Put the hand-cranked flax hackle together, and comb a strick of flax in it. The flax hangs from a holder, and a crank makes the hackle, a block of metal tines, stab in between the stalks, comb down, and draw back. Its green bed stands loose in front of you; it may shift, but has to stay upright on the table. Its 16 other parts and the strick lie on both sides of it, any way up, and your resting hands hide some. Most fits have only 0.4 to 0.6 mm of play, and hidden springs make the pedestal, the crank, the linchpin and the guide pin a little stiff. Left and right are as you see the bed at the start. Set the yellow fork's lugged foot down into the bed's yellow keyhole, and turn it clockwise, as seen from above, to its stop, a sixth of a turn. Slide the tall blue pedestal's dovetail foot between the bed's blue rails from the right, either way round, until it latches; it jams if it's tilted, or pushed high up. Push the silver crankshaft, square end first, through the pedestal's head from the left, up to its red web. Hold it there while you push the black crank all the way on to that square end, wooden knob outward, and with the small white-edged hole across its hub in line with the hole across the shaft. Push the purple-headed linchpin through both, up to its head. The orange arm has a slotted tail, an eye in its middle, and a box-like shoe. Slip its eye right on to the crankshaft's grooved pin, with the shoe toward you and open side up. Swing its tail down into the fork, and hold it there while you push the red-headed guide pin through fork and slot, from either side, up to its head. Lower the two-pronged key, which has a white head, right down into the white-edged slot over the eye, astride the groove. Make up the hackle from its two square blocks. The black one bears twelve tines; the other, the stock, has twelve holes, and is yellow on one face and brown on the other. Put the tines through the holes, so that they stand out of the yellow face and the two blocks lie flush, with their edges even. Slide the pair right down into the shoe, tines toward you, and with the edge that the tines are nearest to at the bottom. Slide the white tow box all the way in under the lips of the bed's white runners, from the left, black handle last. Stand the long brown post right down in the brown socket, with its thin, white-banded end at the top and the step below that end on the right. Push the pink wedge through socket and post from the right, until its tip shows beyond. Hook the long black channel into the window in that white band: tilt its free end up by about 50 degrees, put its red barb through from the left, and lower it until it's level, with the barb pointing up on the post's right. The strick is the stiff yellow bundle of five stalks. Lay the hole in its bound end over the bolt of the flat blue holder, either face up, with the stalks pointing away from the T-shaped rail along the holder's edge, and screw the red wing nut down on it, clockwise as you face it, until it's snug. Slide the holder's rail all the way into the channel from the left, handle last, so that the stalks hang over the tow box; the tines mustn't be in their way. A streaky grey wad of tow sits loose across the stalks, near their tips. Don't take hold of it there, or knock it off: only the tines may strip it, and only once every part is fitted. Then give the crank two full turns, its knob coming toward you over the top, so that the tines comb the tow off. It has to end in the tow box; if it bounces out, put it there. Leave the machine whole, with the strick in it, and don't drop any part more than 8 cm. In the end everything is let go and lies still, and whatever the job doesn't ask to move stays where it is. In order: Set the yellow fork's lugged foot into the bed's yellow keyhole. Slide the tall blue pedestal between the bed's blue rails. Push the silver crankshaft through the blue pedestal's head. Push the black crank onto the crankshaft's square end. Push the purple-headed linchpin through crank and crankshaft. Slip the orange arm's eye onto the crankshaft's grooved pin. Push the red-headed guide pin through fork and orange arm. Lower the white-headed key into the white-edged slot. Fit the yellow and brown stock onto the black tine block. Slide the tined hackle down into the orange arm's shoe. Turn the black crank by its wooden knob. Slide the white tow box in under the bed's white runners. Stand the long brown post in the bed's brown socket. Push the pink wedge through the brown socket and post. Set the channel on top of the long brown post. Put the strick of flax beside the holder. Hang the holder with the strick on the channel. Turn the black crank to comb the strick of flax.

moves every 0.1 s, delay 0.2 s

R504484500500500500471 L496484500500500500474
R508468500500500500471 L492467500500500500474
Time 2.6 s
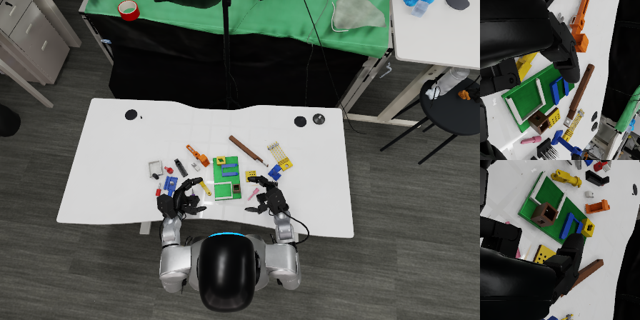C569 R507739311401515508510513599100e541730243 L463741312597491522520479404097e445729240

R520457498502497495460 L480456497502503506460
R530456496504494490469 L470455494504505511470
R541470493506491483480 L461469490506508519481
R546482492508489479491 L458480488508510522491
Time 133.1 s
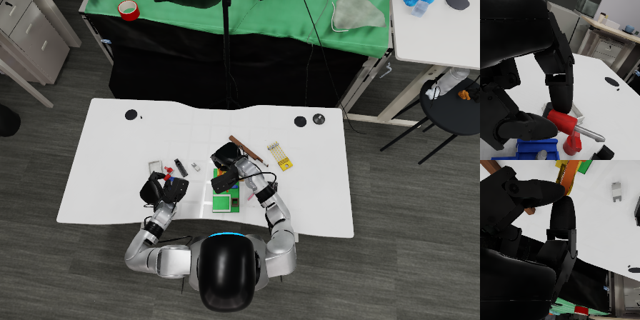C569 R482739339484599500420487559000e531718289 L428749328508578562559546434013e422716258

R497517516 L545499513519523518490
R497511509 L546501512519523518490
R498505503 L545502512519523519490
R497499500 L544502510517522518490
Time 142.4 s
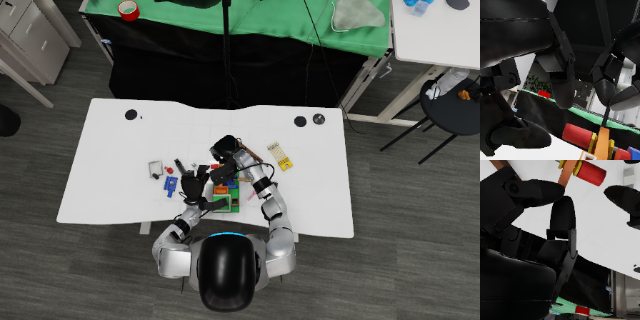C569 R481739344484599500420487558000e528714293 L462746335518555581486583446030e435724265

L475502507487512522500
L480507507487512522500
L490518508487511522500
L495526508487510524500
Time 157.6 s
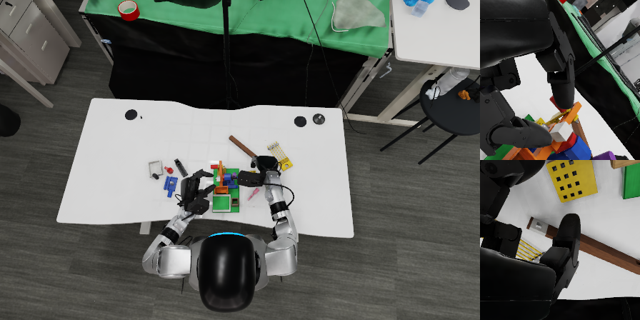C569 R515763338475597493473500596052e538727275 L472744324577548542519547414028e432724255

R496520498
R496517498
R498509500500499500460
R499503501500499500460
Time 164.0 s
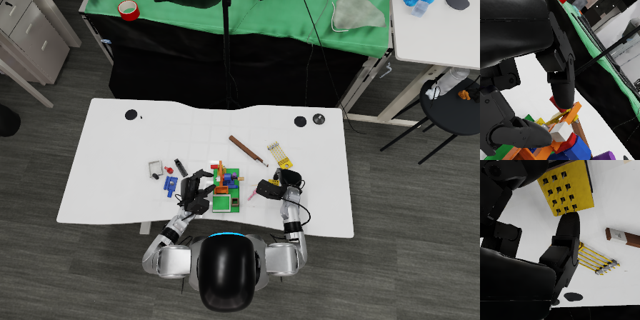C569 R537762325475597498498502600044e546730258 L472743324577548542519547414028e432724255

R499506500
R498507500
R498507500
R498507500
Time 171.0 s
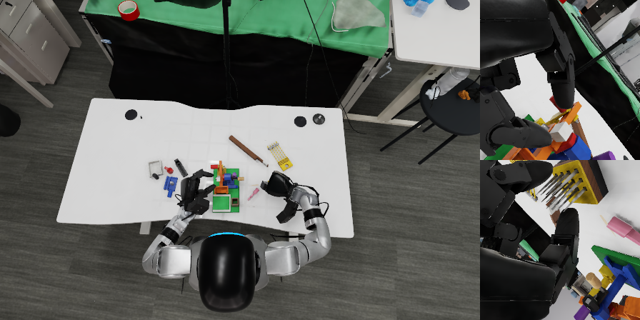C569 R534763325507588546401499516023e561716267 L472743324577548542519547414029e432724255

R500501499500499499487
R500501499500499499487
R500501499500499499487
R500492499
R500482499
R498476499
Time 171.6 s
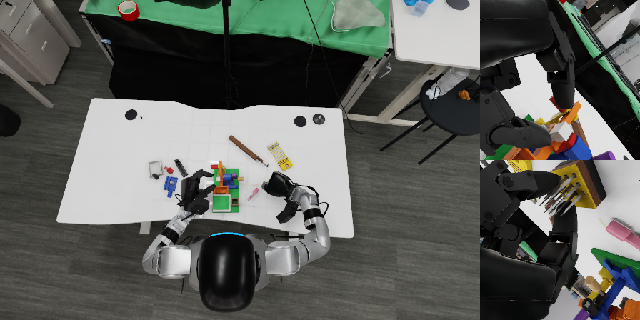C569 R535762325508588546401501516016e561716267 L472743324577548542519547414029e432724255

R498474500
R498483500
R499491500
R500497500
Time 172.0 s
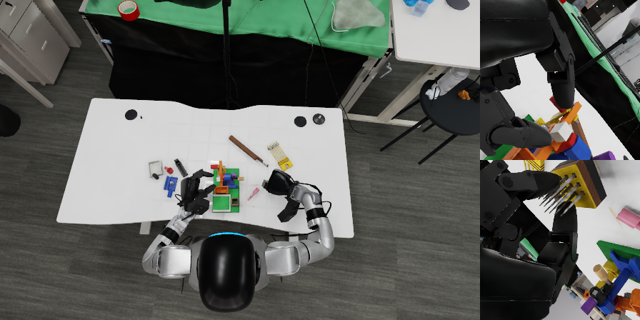C569 R535755325508588547401501515016e563714267 L472743324577548542519547414029e432724255

R500498500
R500498500
R501498500
hold
hold
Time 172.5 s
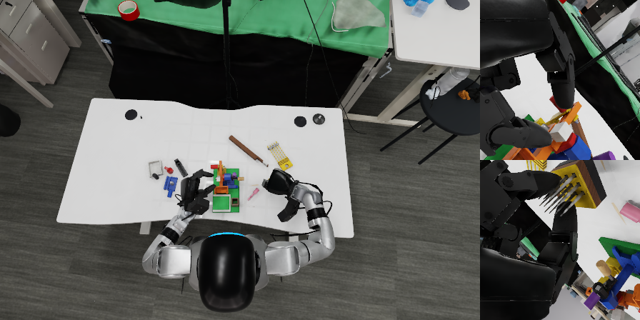C569 R534754325507588546401500515016e563714266 L472743324577548542519547414029e432724255

hold
hold
R497486493
R495472485
R478463487502500502490
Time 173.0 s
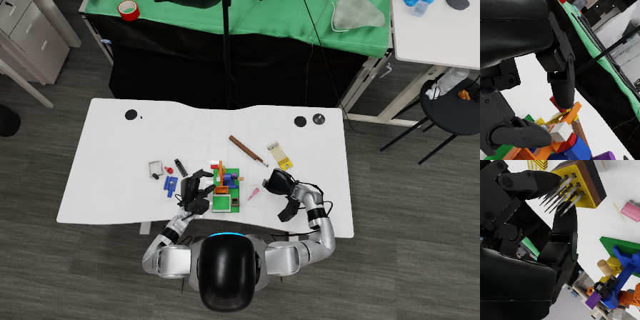C569 R535754324508588546401501516016e564713265 L472743324577548542519547414029e432724255

R462461494504499504490
R452463499505500505490
R451466499504500504490
R450467500505500504490
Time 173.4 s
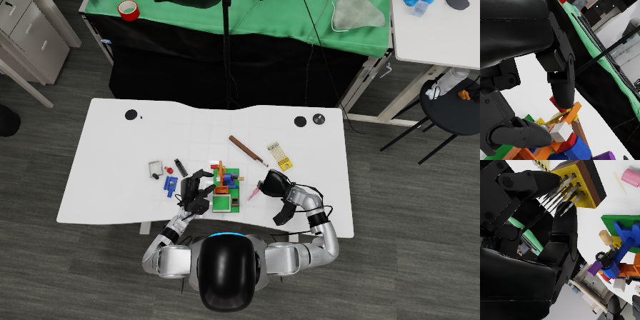C569 R525741320506587548401498515016e564714264 L472743324577548542519547414029e432724255

R450470498504500504490
R451471498503500503490 L489491493500500500516
R451472498503500503490 L478482487499500500516
R457476497502500502490 L487464489495505498516
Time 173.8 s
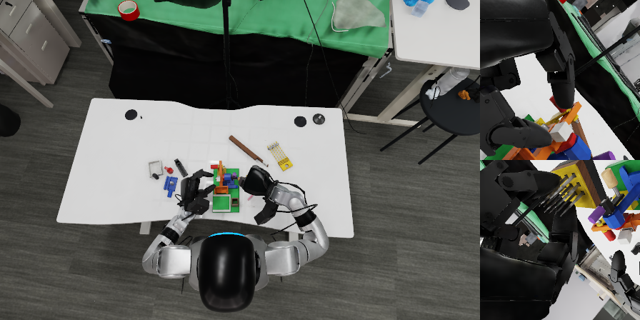C569 R507729321502584554401492515016e557718270 L471743323577548542518547414031e430723254

R463480497502500502490 L504451495492509496513
R471485499 L516445498489511495510
R475488499502501501490 L520446498488512495508
R485494499 L524459498485514495506
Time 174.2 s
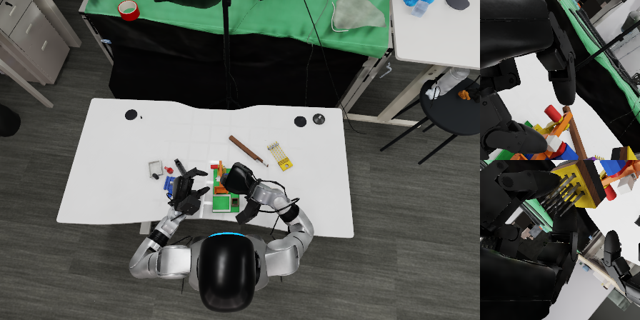C569 R493721320498582557402488514016e549721278 L469729321581549532511540409041e423717254

R493497499 L527472498481516495506
R497499500 L526489499480517496505
R497498500 L524498499481516496505
R497499500 L513504500487509497505
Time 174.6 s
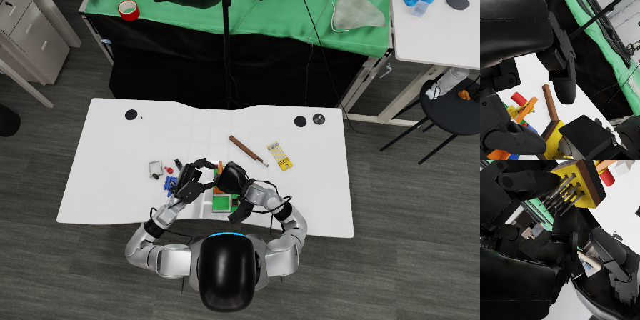C569 R490719320498582557402487515016e545721280 L479715321588548506494523403042e422714263

R497499500 L504505501493503499505
R497499500 L499502501498500500505
R498499500 L499500502499499500505
L498500502500499500505
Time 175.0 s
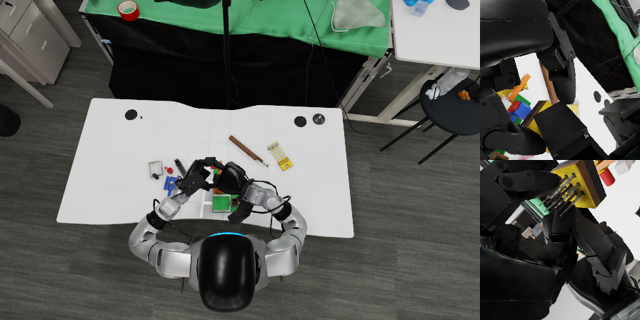C569 R490719320499582557402488515016e545721280 L483717320589545493486512402043e423714268

L498499503500499500505
L499498503501499500505
L499498502501499500505
L499499501500500500505
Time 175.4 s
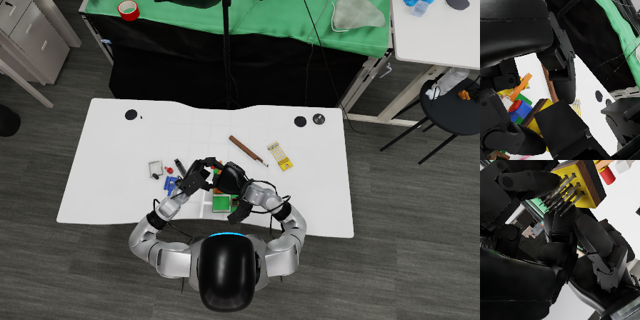C569 R490719320499582557402488515016e545721280 L483717321589546493486512402043e423714268

L499500501500500500505
L500500500500500500505
L500500500500500500505
L500500500500500500505
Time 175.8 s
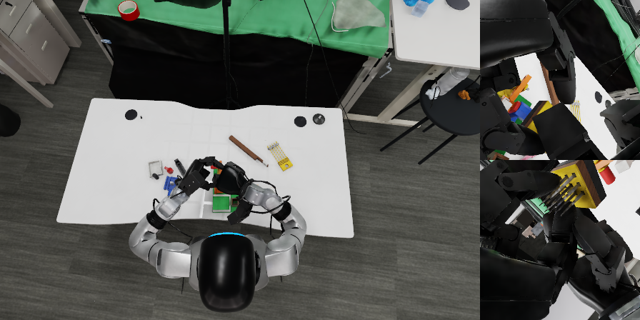C569 R490719320498582557402488515016e545721280 L482717321589545493487512402043e423714269

L504502499501500500505
L508504498502500500505
L509505497502501500505
L508504498
L508504498
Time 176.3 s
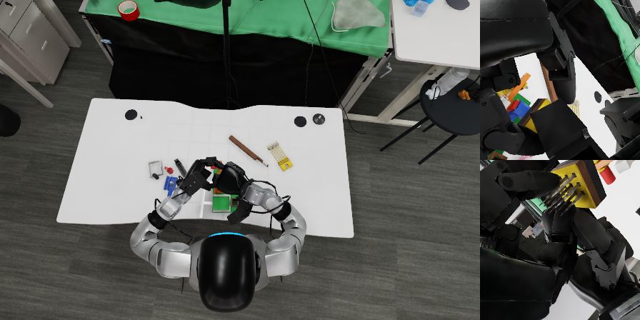C569 R490719320498582557402488515016e545721280 L484718321589545494487512402043e424714269

L506504499
L506504499
L506505500
L506504500
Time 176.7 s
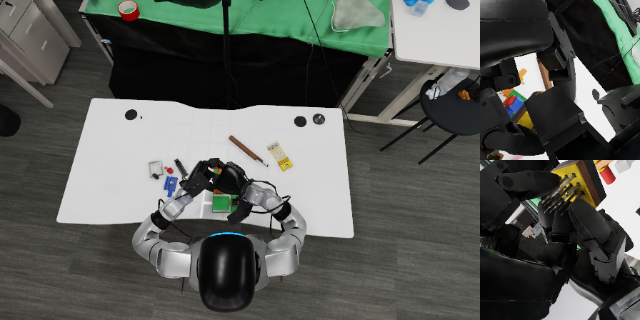C569 R490719320498582557402488515016e545721280 L486718320589545494486513402043e425715269

L503504500500500501460
L501503500500499501460
L500502500500500501468
L500502500500500501471
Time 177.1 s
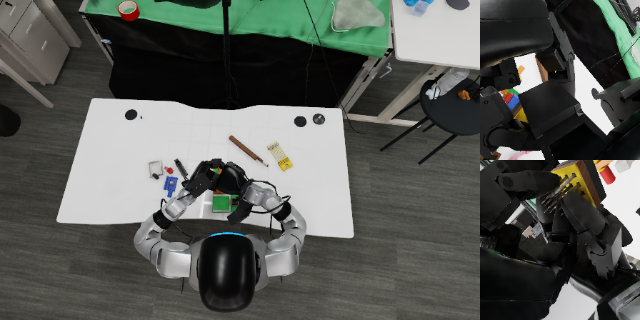C569 R490719320499582557402488515016e545721280 L488719320589545494486514402033e426716270

L500502500500500501471
L500502500500500501471
hold
hold
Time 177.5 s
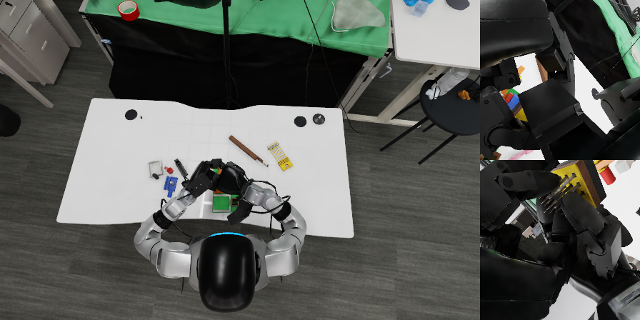C569 R490719320499582558402488515016e545721280 L488719320589545494486514402033e426716270

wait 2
R500499501500499500516
R500499500500499500516
R500499500500500500512
R501501500499500499507
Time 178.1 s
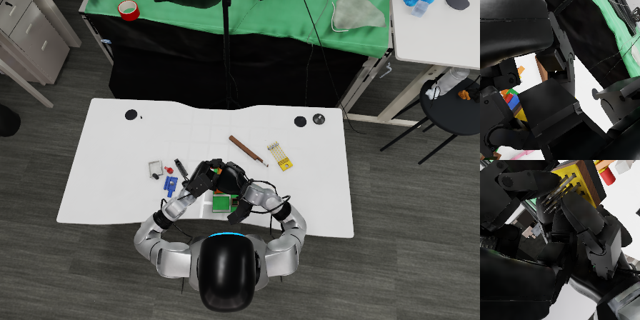C569 R489719320498582558402487514018e545721280 L488720320589546494486513402033e426716270

R501501500499500499506 L501498499
R501501500499500500506 L501498499
R501501500499501500505 L501498499
R502495499500501500505 L501498499
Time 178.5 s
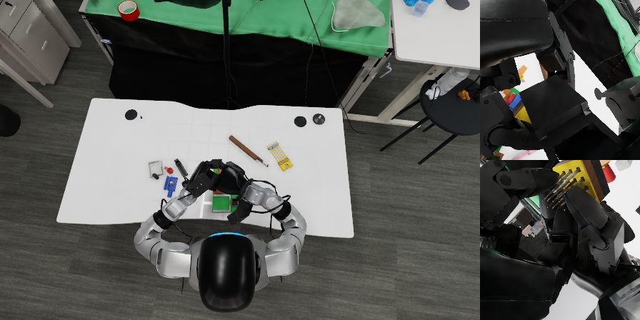C569 R489719320498582558402487514020e545721281 L488720320589546494486513402033e426716270

R502488498500500500505 L500498500
R501483497500499500505
R501483497500500500505
R501490498500500500505
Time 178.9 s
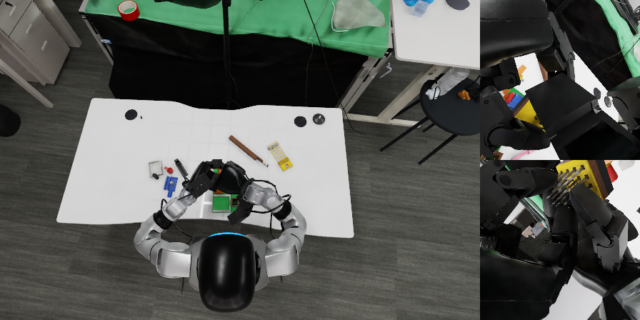C569 R490715320499582558402488514021e544720282 L488720320589546493486513402033e426716270

R501496499500500501505
R500499500500500501505
R500499500500500500505
R500500500500500500505
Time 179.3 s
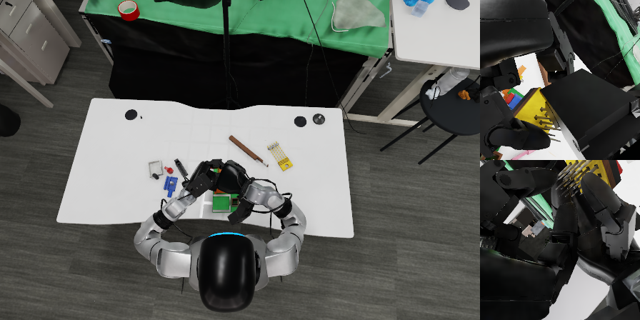C569 R490713319498582558402488515021e545720282 L488719320589546494486513402033e426716270

R500500500500500500505
R511500502498506510505
R522500504496512519505
R529498506496517526506
R529494507497517527506
R528496507497517527506
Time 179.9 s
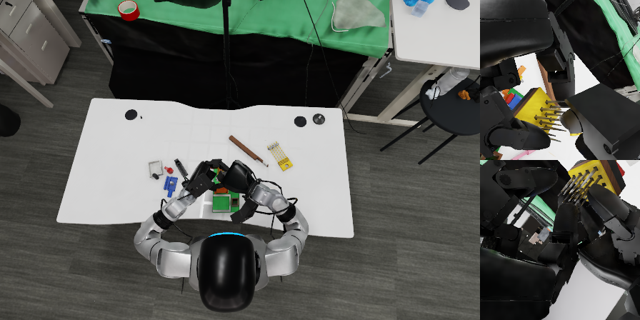C569 R496714320490584554408472527021e547723276 L488719320589546494486513402033e426716270

R527498507497516527506
R522508506497517527506
R517516506496517527506
R507534507496517526506
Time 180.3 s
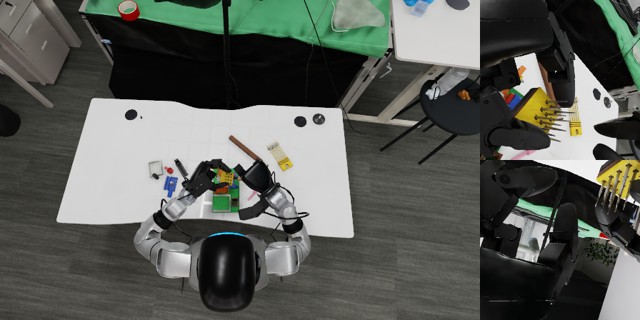C569 R506715322474581553430446547023e547728263 L488719320589546494486513402033e426716270

R498547507496516525505
R491558505496515525505
R487560503496514524505
R486555501496512522505
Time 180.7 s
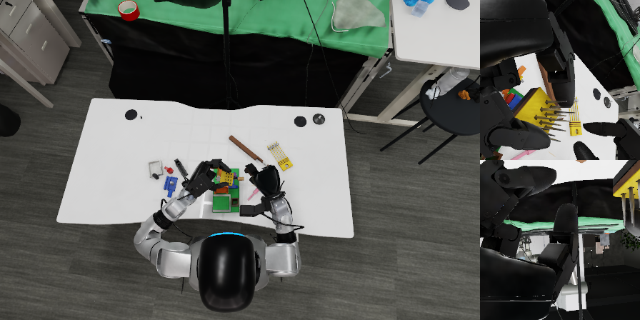C569 R509730325460572556464431563024e539732251 L488719320589546494486513402033e426716270

R485550500496510520505
R487540498497507516505
R487533498497505514505
R488517497499502509500
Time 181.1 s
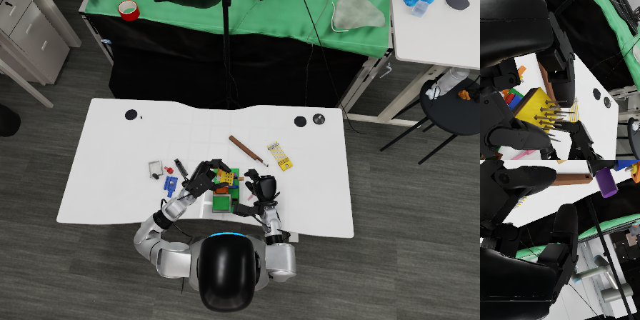C569 R507748327453565561493429570024e531733248 L488719320589546494486513402033e426716270

R489507497499499505500
R491500496500498502500
R491498497501497501500
R491498497501497501500
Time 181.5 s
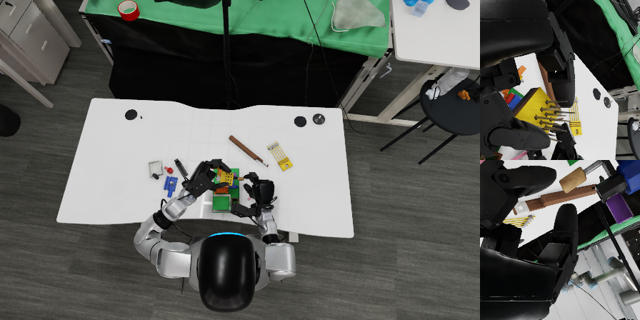C569 R506753327452562562501430571024e529733249 L488719320589546494486513402033e426716270

R490498497500497501500
R492499497
R495499498
R498499499
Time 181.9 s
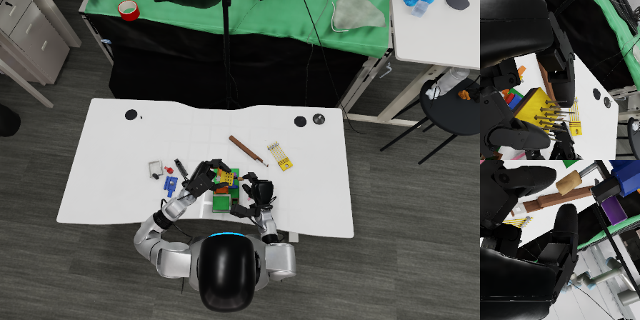C569 R504753326450562561500430571024e529733249 L488719320589546494486513402033e426716270

hold
hold
hold
hold
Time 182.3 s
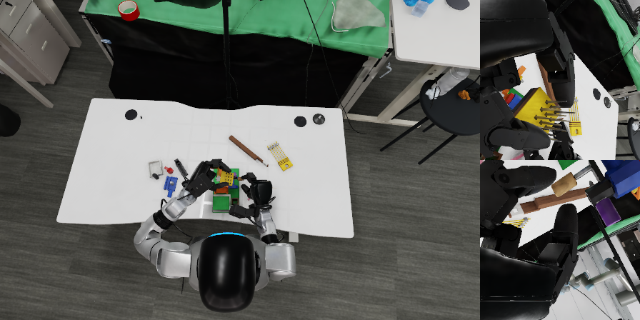C569 R504752326450562561500430571024e529733249 L488719320589546494486513402033e426716270

R498503503
R496505505
R495507506
R496507506
R496506506
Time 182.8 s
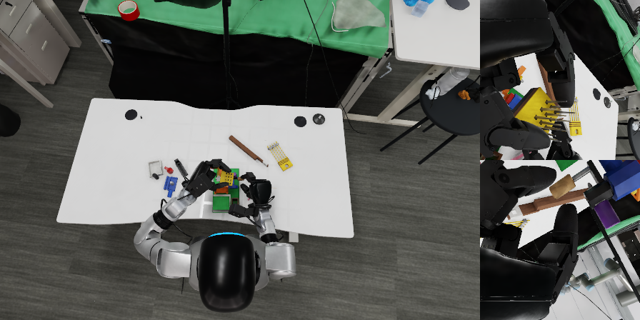C569 R503753327449561561500430571024e528734251 L488719320589546494486513402033e426716270

R496506506
R495506506
R497504504501500500473
R498502502501500500473
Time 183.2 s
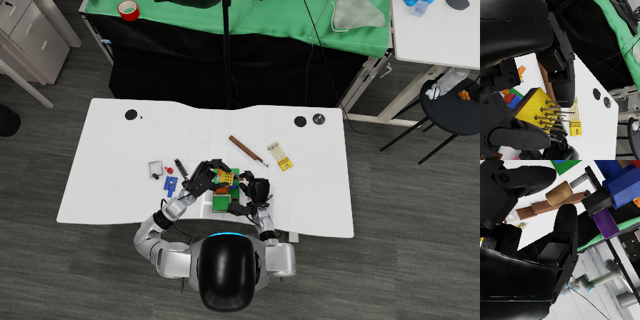C569 R502755329450562561500430571024e528734253 L488719320589546494486513402033e426716270

R499500501501500500484
R499500501500500500490
R499500501500499500490
R499500501500499500490
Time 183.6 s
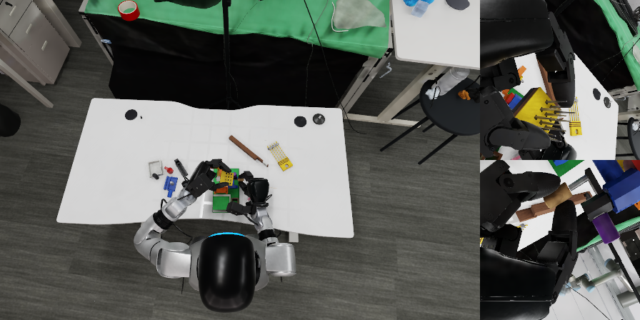C569 R501756329450561561501430571013e527734254 L488719320589546494486513402033e426716270

hold
hold
hold
hold
